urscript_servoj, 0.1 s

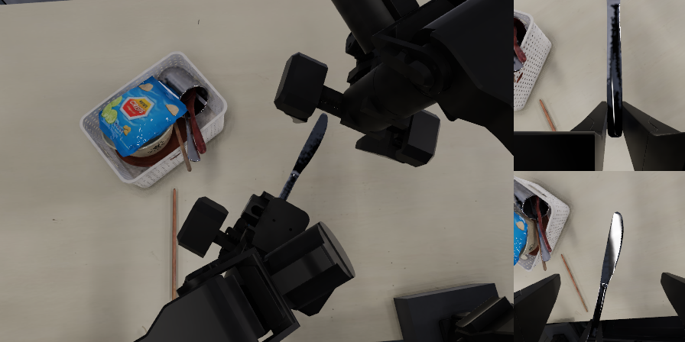R joints 24 95 91 -74 -12 52, 296 -128 257, 11 28 -95, -43 -85 -30, 86. L joints -69 94 78 -53 -22 -25, 191 -24 188, 46 -18 -87, -60 -78 -16, 9. Camera 122 -5 769, 26 -4 -96, -17 -99 0
servoj([0.4105, 1.6512, 1.5969, -1.2976, -0.2134, 0.9027]) # right
rq_move(0) # right
servoj([-1.2124, 1.6364, 1.3647, -0.9313, -0.3807, -0.4406]) # left
rq_move(229) # left

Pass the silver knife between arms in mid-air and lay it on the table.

servoj([0.4885, 1.7366, 1.6563, -1.3972, -0.2577, 1.0761]) # right
rq_move(255) # left
